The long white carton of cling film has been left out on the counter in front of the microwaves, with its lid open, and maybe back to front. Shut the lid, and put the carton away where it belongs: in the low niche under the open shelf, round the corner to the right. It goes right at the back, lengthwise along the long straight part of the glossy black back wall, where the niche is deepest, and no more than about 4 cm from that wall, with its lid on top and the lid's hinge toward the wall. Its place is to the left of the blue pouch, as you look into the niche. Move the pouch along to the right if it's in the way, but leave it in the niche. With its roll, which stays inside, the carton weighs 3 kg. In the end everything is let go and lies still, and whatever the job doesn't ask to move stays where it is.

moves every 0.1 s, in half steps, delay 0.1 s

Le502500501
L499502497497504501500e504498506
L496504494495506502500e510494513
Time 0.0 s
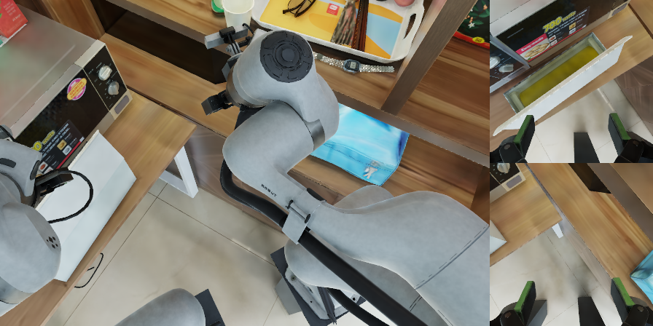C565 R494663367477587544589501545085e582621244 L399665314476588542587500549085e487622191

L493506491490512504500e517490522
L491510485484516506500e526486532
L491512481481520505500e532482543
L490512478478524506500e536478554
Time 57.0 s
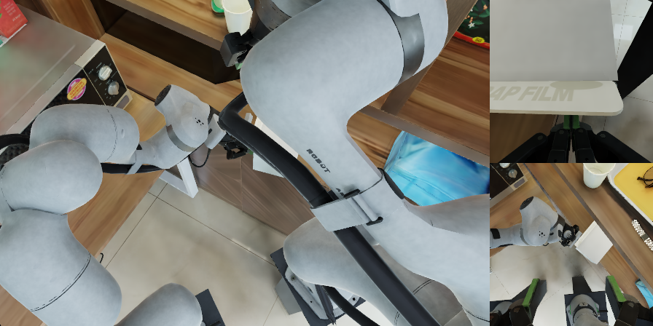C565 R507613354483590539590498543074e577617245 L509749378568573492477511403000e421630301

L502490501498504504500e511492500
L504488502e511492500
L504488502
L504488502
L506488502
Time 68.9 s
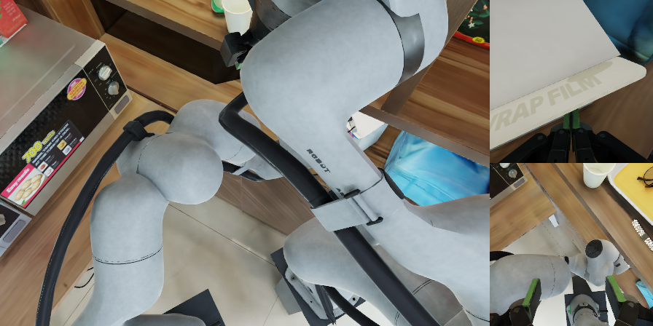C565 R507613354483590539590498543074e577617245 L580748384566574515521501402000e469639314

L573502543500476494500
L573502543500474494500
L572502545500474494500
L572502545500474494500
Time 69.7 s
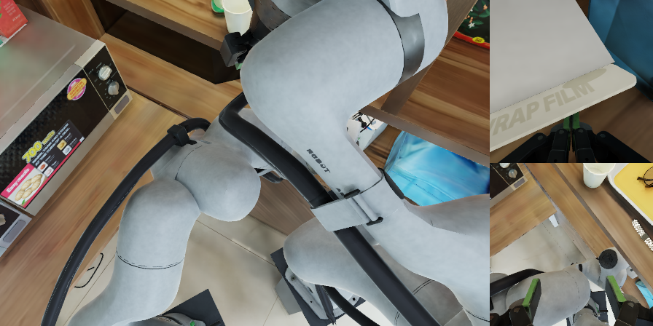C565 R507613354483590539590498543074e577617245 L591747390562574526538501407000e484641310

L567508552503474493500
L500500500500500500500
L500500500
L495500496
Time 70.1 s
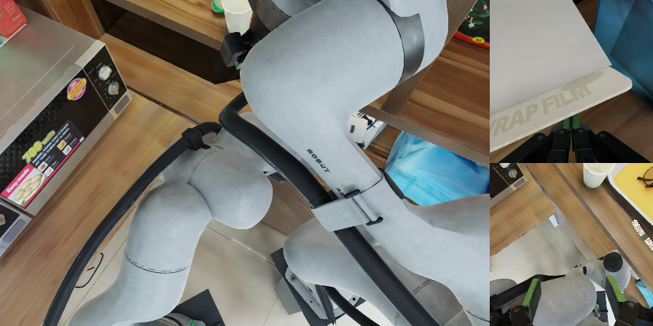C565 R507613354483590539590498543074e577617245 L594746391561574528541501409000e488642308

L497504497
L501506492
L502510490
L502510490
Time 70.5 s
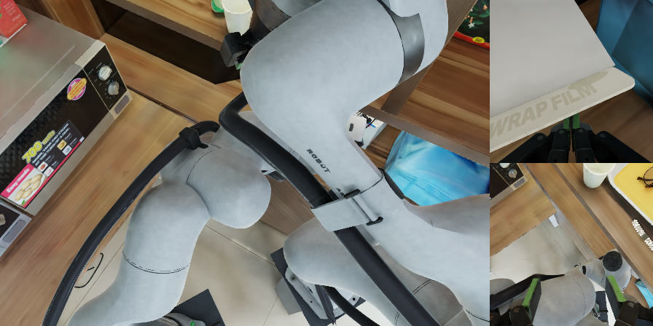C565 R507613354483590539590498543074e577617245 L593745392561574529541501409000e487641308

L502510490
L500510494
L502510496
L503508499
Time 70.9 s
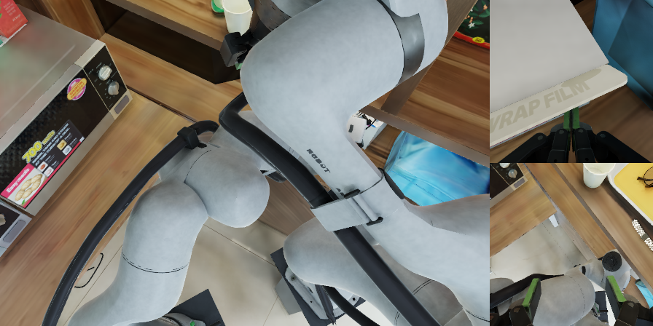C565 R507613354483590539590498543074e577617245 L593746391561574528540501408000e487641309

L502506501
L504504502
L503504503
L503502503
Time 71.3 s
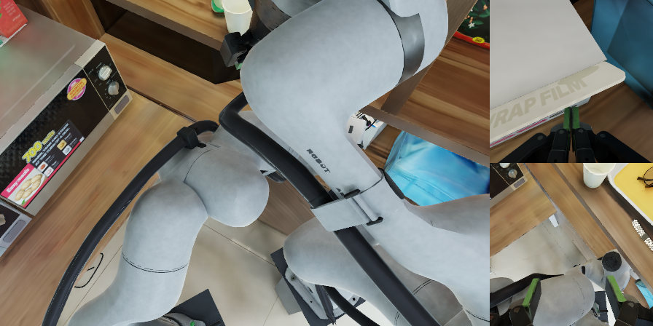C565 R507613354483590539590498543074e577617245 L593746390561574527540501408000e486641309

L503502503
L503500503
L503498503
L502498505
L502498505
L502498505
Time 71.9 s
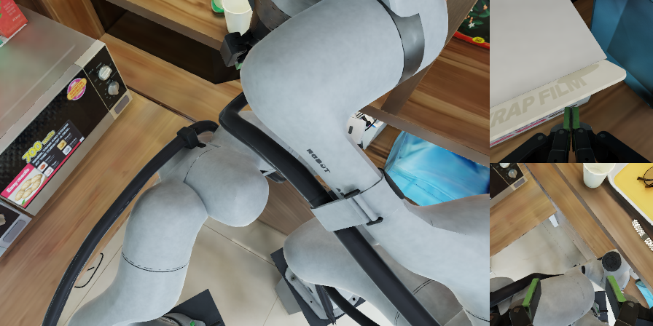C565 R507613354483590539590498543074e577617245 L593746390561574527540501408000e486641309

L503500503
hold
hold
hold
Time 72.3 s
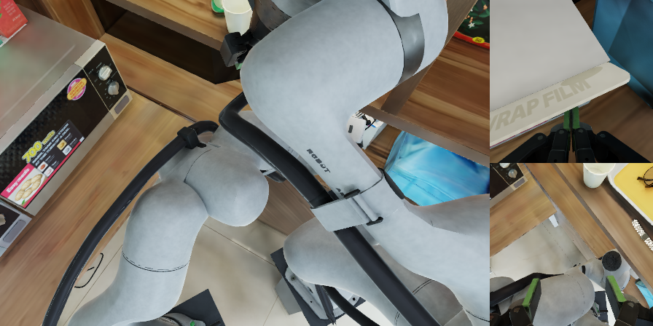C565 R507613354483590539590498543074e577617245 L593746391561574527540501408000e486642309

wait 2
L499508497500504496500
L497516497500508494500
L500514504500508494500
L501508513502506496500
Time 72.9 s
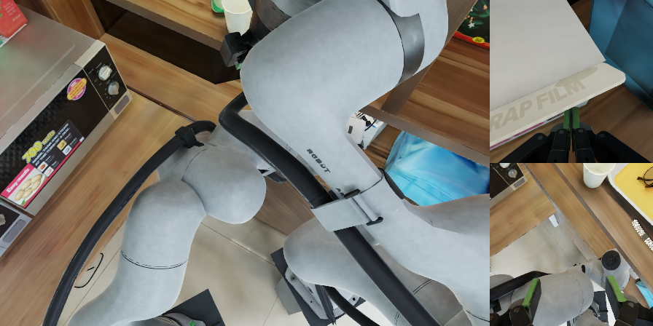C565 R507613354483590539590498543074e577617245 L594747390563573526538499408000e485643310

L509500521
L518494518
L521492517503500499500
L526492520503496499500
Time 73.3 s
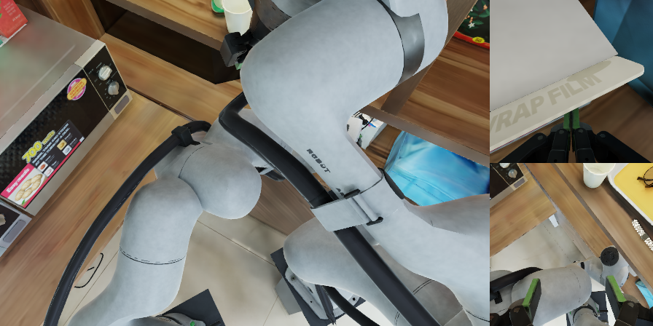C565 R507613354483590539590498543074e577617245 L594748392564573524537498407000e484645312

L531492524503492499500
L535490525503490499500
L536490528503486499500
L536490528501486498500
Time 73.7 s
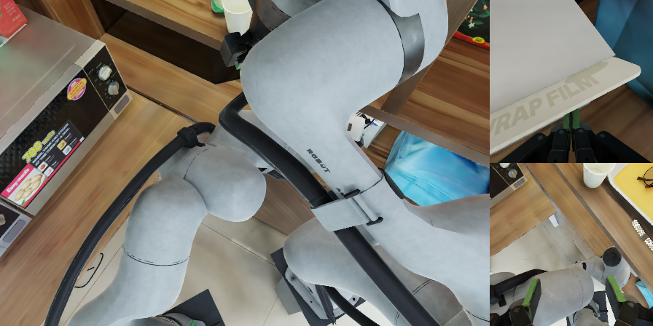C565 R507613354483590539590498543074e577617245 L595748393563573526538499408000e486645311

L535490530502484496500
L535488532502484496500
L535488532502484496500
L534488533502484496500
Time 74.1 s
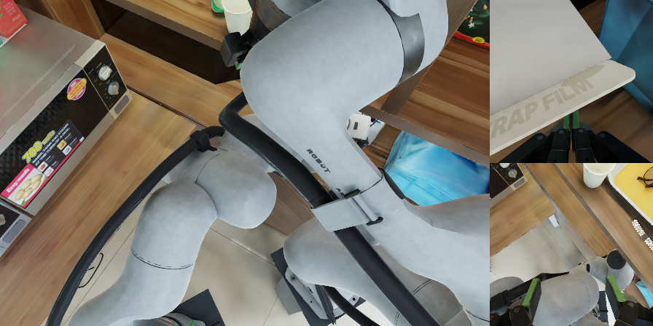C565 R507613354483590539590498543074e577617245 L598747394562573528542499409000e491646309

L534488533502484496500
L532488533502484496500
L531488535502484496500
L531488535502484496500
